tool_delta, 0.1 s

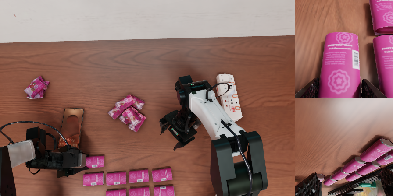R 79 823 224, -35 89 -30, 62 -3 -79, 69. L -218 903 160, 76 65 5, 6 1 -100, 42. Camera 920, 0 91 42, 100 0 0

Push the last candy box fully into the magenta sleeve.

R500500500500500500501 L500501500500500499495
